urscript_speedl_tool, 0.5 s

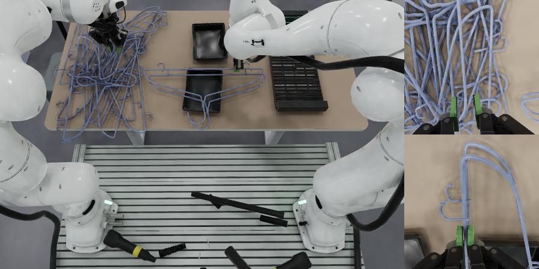R 126 873 676, 2 100 0, 0 0 -100, 4. L -327 829 731, 0 100 -1, 99 -1 -11, 20. Camera 945, 0 91 42, 100 0 0

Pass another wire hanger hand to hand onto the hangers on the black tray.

speedl(in_tool([0.021, 0.008, 0.020, 0.00, 0.00, 0.00]), a=5) # right
rq_move(254) # right
speedl(in_tool([0.000, 0.000, 0.042, 0.00, 0.00, 0.01]), a=5) # left
rq_move(193) # left
